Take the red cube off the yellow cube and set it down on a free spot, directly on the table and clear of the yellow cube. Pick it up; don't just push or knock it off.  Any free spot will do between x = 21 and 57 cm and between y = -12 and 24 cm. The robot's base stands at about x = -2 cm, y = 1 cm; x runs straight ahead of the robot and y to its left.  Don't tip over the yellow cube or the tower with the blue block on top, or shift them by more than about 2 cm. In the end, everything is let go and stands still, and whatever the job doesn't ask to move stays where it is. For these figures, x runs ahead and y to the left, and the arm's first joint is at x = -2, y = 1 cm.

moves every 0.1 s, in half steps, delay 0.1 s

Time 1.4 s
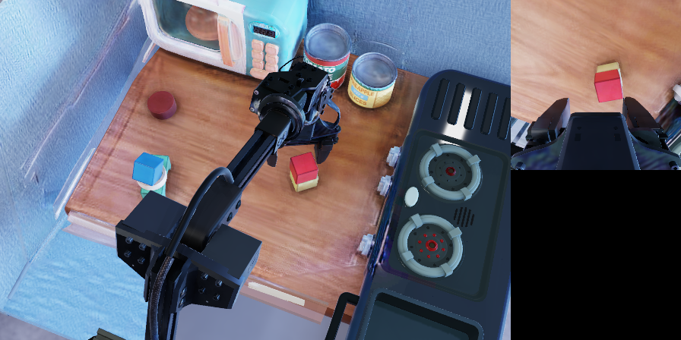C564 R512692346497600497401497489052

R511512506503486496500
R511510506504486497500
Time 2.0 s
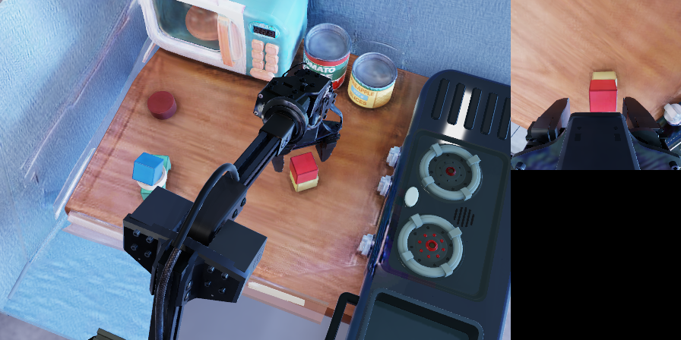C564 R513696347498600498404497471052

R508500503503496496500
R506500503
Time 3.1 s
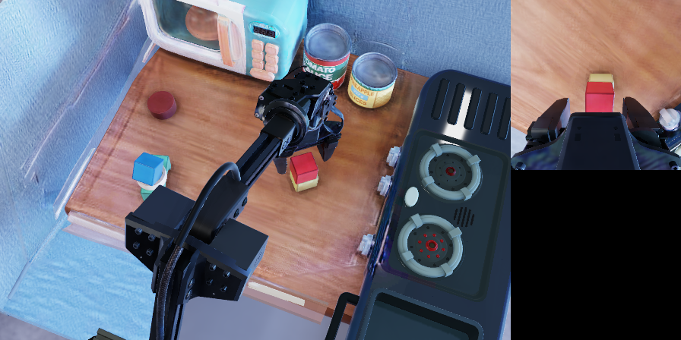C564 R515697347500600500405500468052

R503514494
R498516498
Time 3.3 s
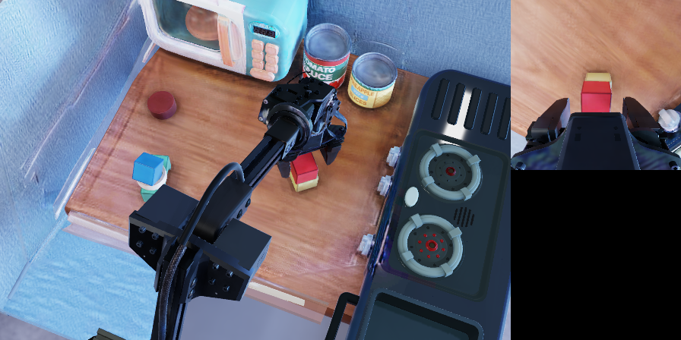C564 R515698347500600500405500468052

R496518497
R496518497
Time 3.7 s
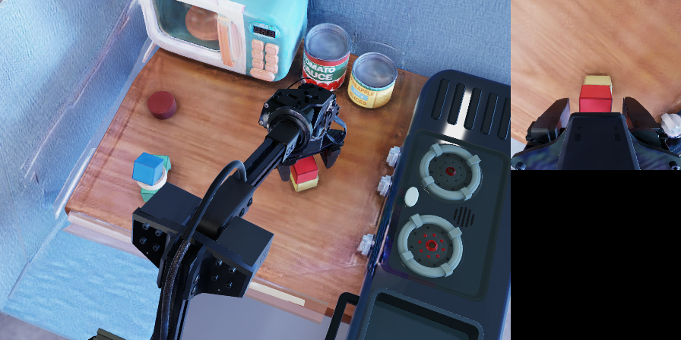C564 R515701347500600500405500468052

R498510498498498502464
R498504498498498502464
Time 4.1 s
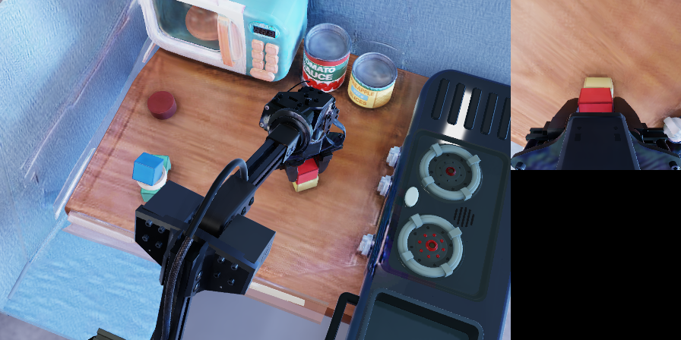C564 R515703347499600500406499467031

R498500500500502500486
R498500500500500500486
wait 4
R498476498
R500448500
R485438480
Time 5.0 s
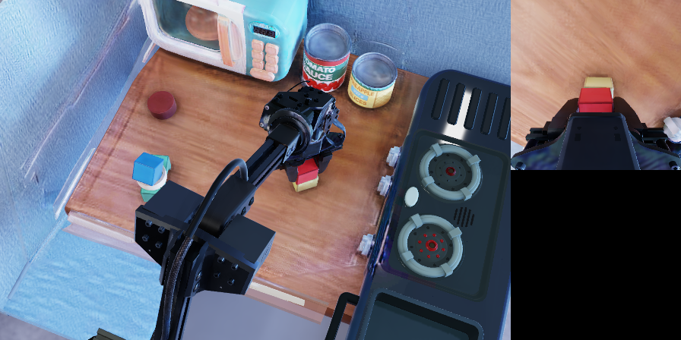C564 R514701345498600497406497467031

R472434464
R462466451
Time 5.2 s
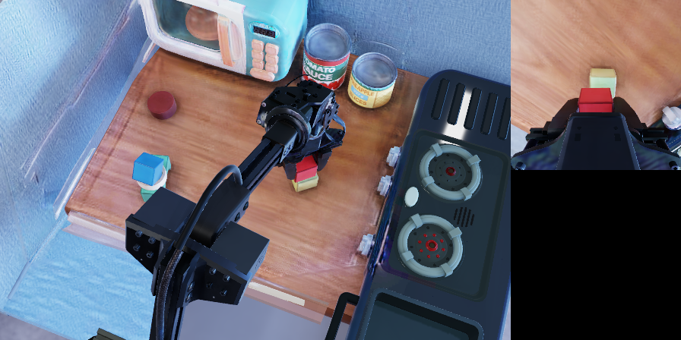C564 R513695343499600499406499467031

R456500448
R469510460
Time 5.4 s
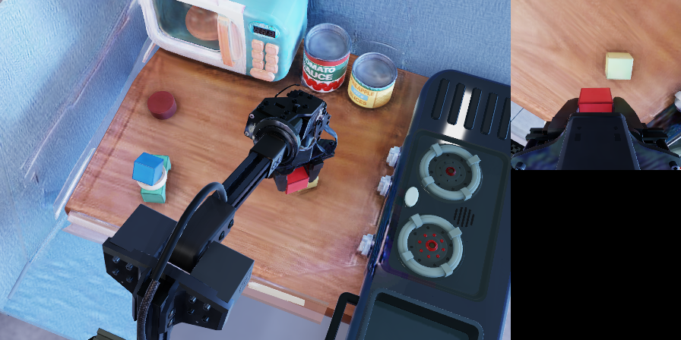C564 R509696336498600498405497468031

R479520475
R482532483
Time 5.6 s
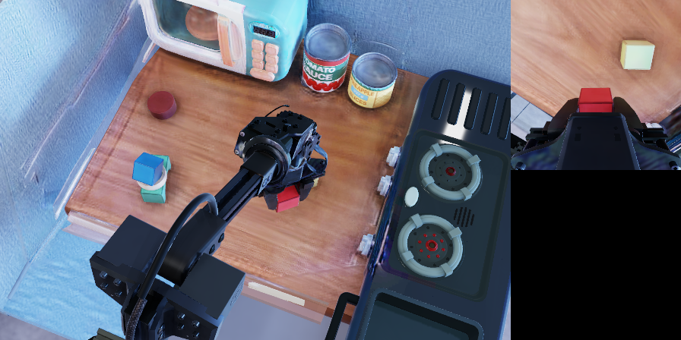C564 R508697333499600499405498468031

R480534481
R487520490
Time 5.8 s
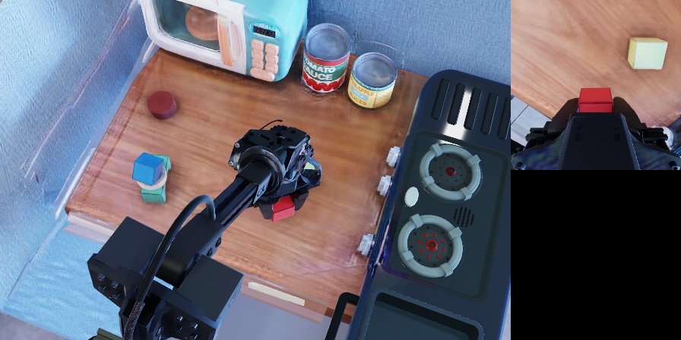C564 R506701331499600499405498468031

R492518497
R496520501
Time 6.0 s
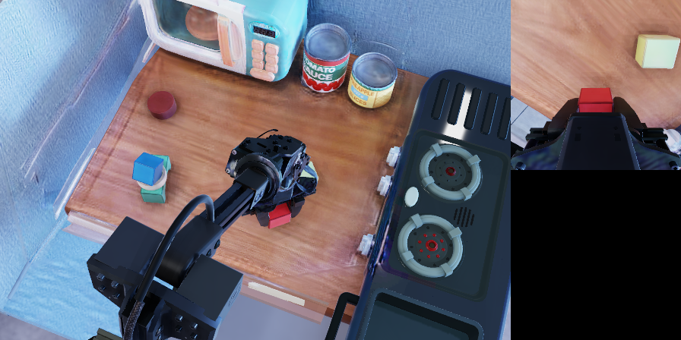C564 R506702331499600500405499468031

R496522499
R496520499
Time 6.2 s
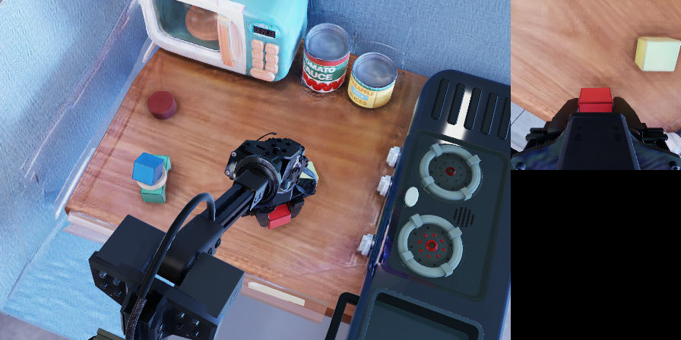C564 R505705331499600500405499468031

R496518499
R496512499
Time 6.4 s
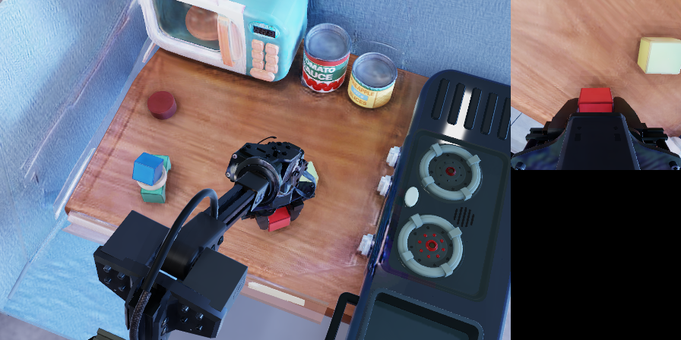C564 R505706331499600500405499468031

R496510501
R496512501
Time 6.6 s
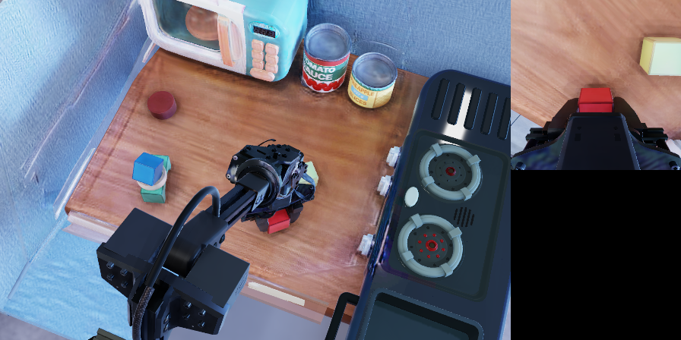C564 R505707331499600500405499468031

R496514501
R496510499
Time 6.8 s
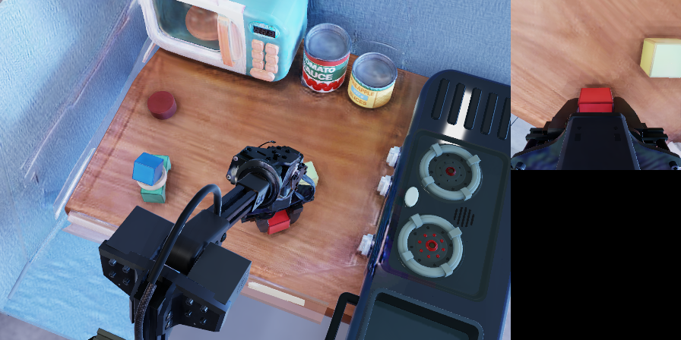C564 R505709331499600500405499468031

R496504501
hold
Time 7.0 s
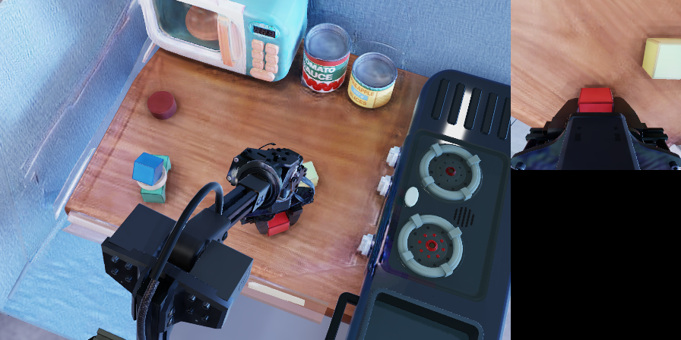C564 R505709330499600500405499468031

R497500504
hold
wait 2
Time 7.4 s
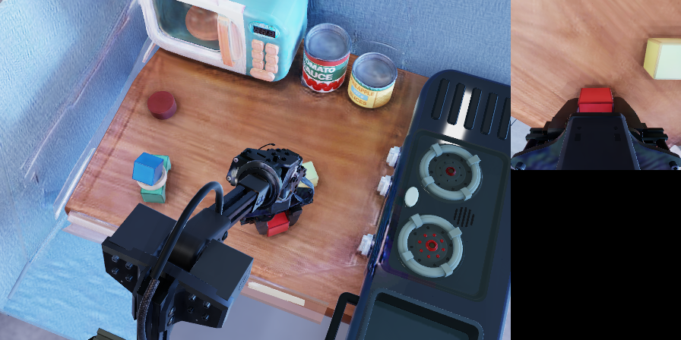C564 R505709330499600499405499468031

hold
hold
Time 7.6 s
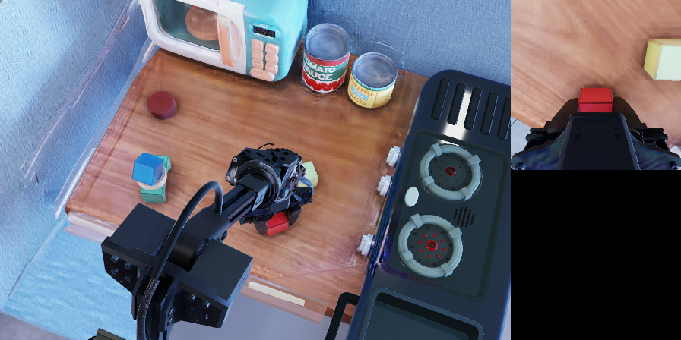C564 R505709331499600499405499468031

hold
R500498500500500500523
R500498500500500500523
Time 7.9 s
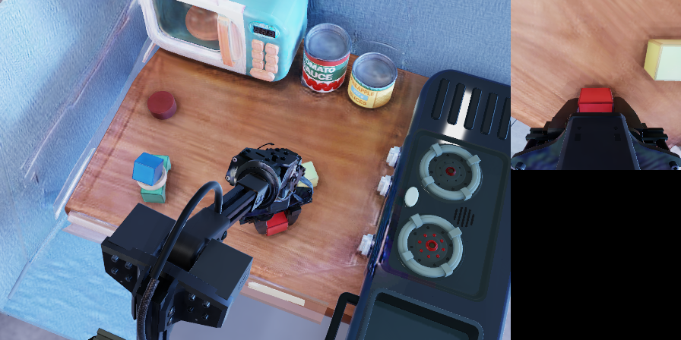C564 R505709331499600499405499468036

R500494500500500500516
R500492500
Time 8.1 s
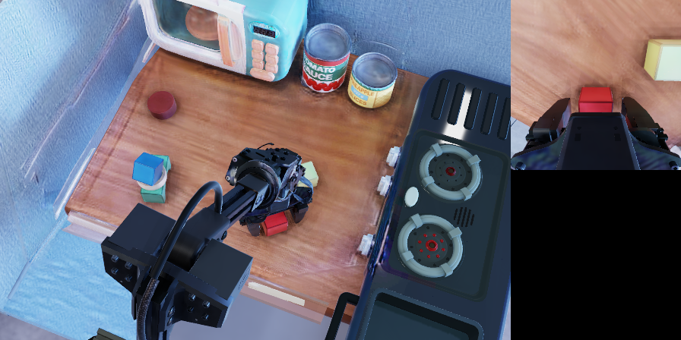C564 R505709331499600499405499468051

R500472500
R500454500
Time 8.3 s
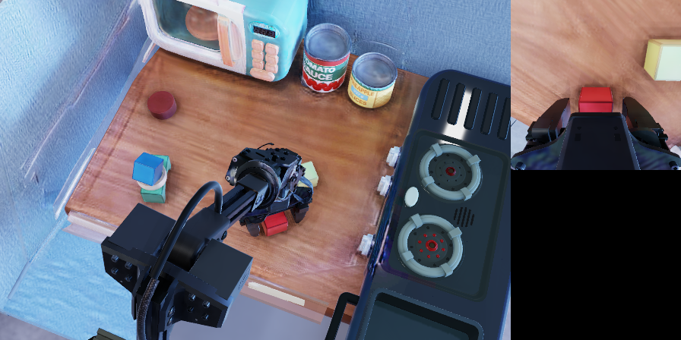C564 R505709330499600499405498468051

R500432500
R503420504
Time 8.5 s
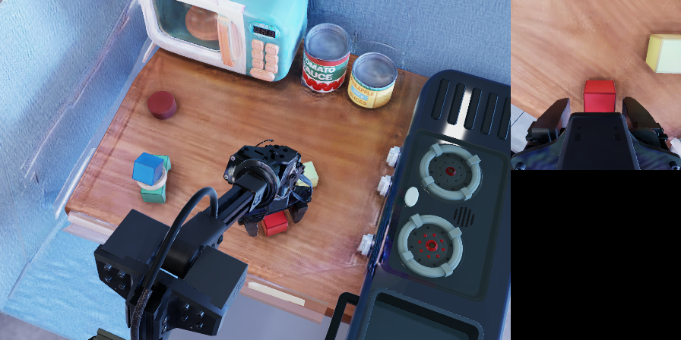C564 R504704329498600497405497468051

R505428507
R503442506
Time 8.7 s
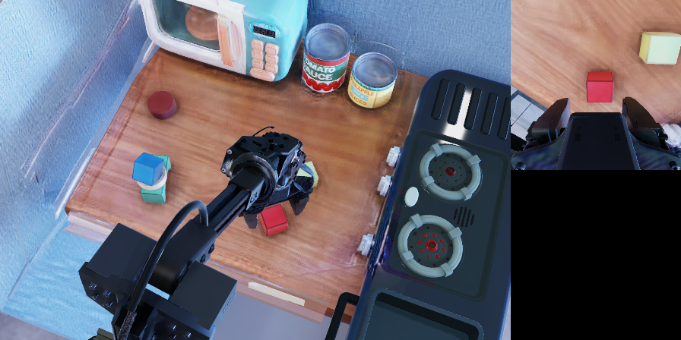C564 R504697330498600498405498468051

R502466502
R504482503
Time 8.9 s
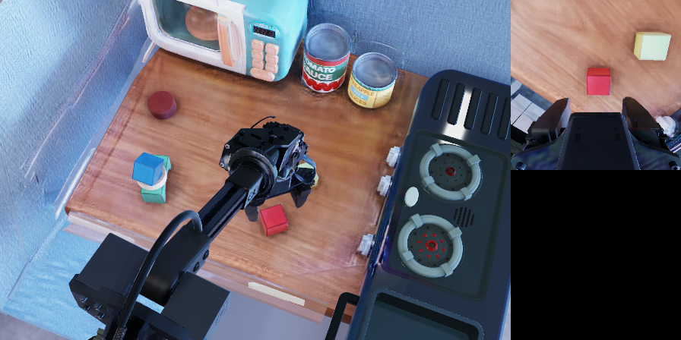C564 R504694330499600499405498468051

R502492500
R502492500
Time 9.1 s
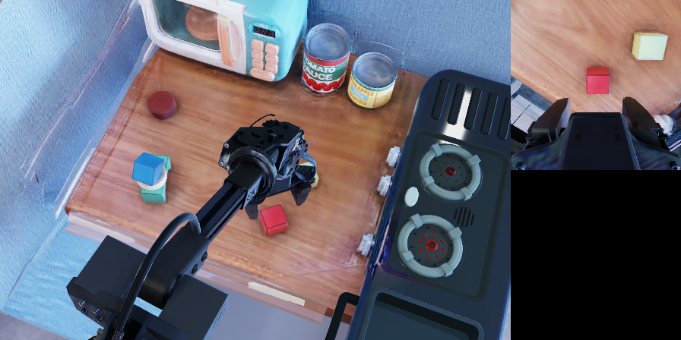C564 R504693330498600499405498468051

R502492500
R502492500
R502494502
R502496500
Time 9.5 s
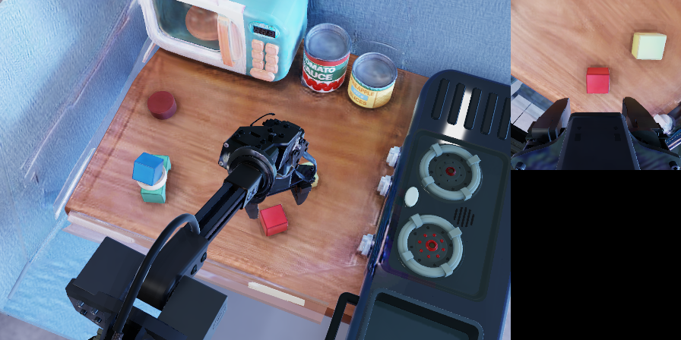C564 R505693331499600499405499468051

hold
hold
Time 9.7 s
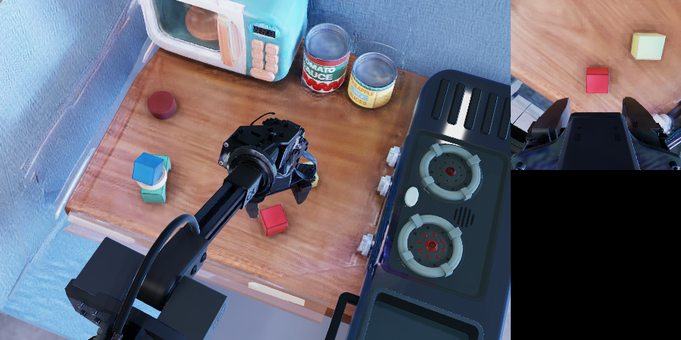C564 R505693331499600499405499468051

hold
hold
